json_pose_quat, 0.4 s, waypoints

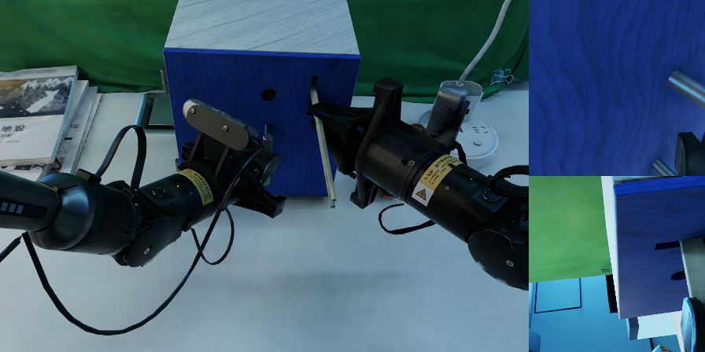R 391 -38 208, 77 63 -9, -12 0 -99, 12. L 419 23 115, 74 -60 -31, -63 -77 -1, 12. Camera 7 41 516, 69 -3 -72, -1 -100 3
{"right": {"position": [0.391, -0.038, 0.208], "rotation": [0.620, -0.655, 0.342, -0.264], "gripper": 0.012}, "left": {"position": [0.419, 0.023, 0.115], "rotation": [0.193, 0.762, -0.274, 0.554], "gripper": 0.012}}

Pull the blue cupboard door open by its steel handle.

{"right": {"position": [0.382, -0.035, 0.208], "rotation": [0.617, -0.647, 0.355, -0.273], "gripper": 0.000}, "left": {"position": [0.412, 0.026, 0.114], "rotation": [0.194, 0.764, -0.274, 0.551], "gripper": 0.008}}
